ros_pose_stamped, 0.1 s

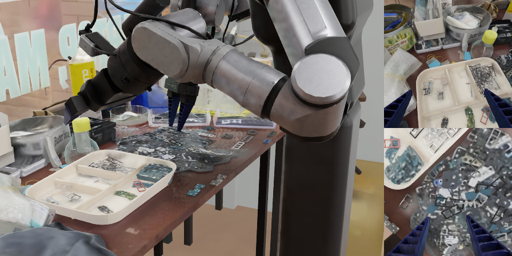R 294 12 93, 14 27 -95, 73 -68 -8, 54. L 338 304 198, 77 -24 -58, -28 -96 4, 103. Camera -256 1139 502, 39 -87 -32, -91 -41 0
right_pose: {position: {x: 0.2936, y: 0.0115, z: 0.0930}, orientation: {x: -0.907, y: -0.391, z: -0.120, w: 0.096}}
right_gripper: {position: 0.0536}
left_pose: {position: {x: 0.3379, y: 0.3043, z: 0.1983}, orientation: {x: 0.882, y: -0.116, z: 0.450, w: 0.079}}
left_gripper: {position: 0.1034}

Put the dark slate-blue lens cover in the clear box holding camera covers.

right_pose: {position: {x: 0.2982, y: -0.0225, z: 0.0915}, orientation: {x: -0.909, y: -0.402, z: -0.086, w: 0.070}}
right_gripper: {position: 0.0499}
